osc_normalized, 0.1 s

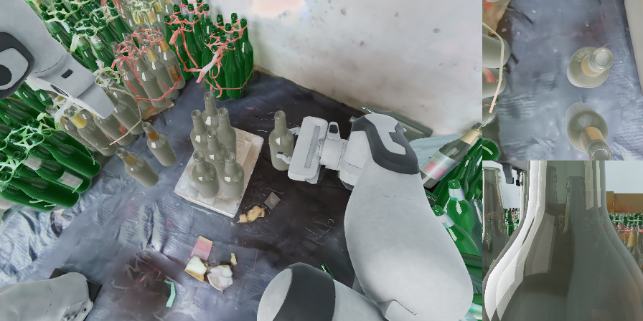R 616 -251 279, 4 98 -20, 100 -4 3, 66. L 492 249 405, 0 1 -100, -20 -98 0, 51. Camera 269 -223 866, 39 12 -91, 30 -95 0

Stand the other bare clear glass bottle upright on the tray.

[0.011, 0.132, 0.020, 0.082, 0.013, -0.009, 0.34, 0.000, 0.000, 0.000, 0.000, 0.000, 0.000, -0.33]
